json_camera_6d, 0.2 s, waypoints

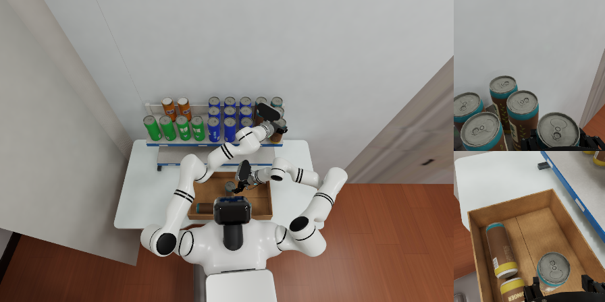R 49 174 1219, -47 30 83, 31 -82 48, 62. L 240 -119 1086, 53 -23 82, 76 55 -33, 56. Camera 1319, 0 -51 -86
{"right": {"position": [0.049, 0.174, 1.219], "rotation": [-0.824, -0.484, -0.294, 0.312, -0.821, 0.479], "gripper": 0.062}, "left": {"position": [0.240, -0.119, 1.086], "rotation": [0.374, -0.801, -0.467, 0.764, 0.552, -0.334], "gripper": 0.056}}

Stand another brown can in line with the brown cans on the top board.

{"right": {"position": [0.049, 0.175, 1.219], "rotation": [-0.825, -0.484, -0.292, 0.314, -0.823, 0.474], "gripper": 0.062}, "left": {"position": [0.244, -0.123, 1.083], "rotation": [0.367, -0.796, -0.481, 0.764, 0.553, -0.332], "gripper": 0.016}}
